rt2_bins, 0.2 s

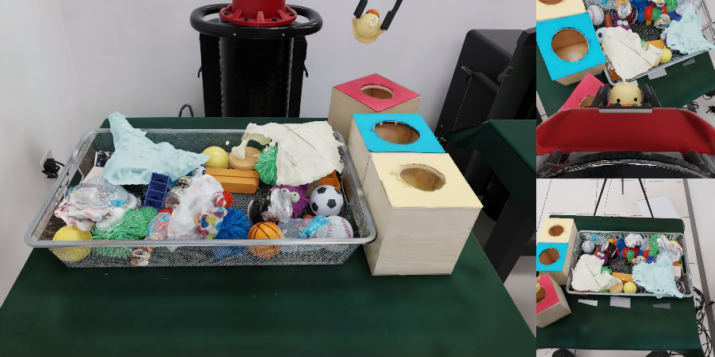R 420 182 304, 35 -42 -84, -39 -88 28, 40. Camera 1177 -68 521, -79 8 -61, 7 100 4

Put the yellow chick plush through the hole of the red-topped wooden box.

0 128 129 126 127 125 126 45
